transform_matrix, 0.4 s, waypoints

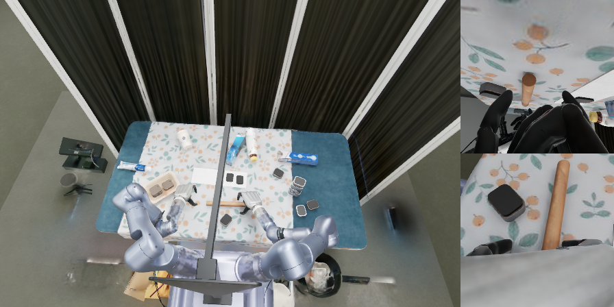R 325 -67 46, -15 65 -75, 97 24 2, 63, tips -15 83 131, -25 135 142, -30 80 93, -38 85 71, -52 85 59. L 345 165 57, 7 -72 -69, 98 17 -8, 60, tips 25 84 127, 41 134 138, 34 78 80, 43 82 63, 56 84 49. Camera -140 -34 1329, 52 3 -86, 7 -100 1
right matrix: -0.192 0.971 -0.145 0.325 0.725 0.240 0.645 -0.067 0.661 0.018 -0.750 0.046; gripper: 0.063; thumb: -0.015 0.083 0.131; index: -0.025 0.135 0.142; middle: -0.030 0.080 0.093; ring: -0.038 0.085 0.071; little: -0.052 0.085 0.059
left matrix: -0.176 0.982 0.069 0.345 0.670 0.171 -0.723 0.165 -0.721 -0.082 -0.688 0.057; gripper: 0.060; thumb: 0.025 0.084 0.127; index: 0.041 0.134 0.138; middle: 0.034 0.078 0.080; ring: 0.043 0.082 0.063; little: 0.056 0.084 0.049

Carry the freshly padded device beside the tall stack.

right matrix: -0.533 0.819 -0.214 0.292 0.719 0.572 0.395 -0.034 0.446 0.057 -0.893 0.049; gripper: 0.069; thumb: -0.015 0.084 0.131
left matrix: -0.340 0.927 0.158 0.359 0.743 0.368 -0.560 0.258 -0.577 -0.073 -0.814 0.065; gripper: 0.066; thumb: 0.025 0.084 0.126
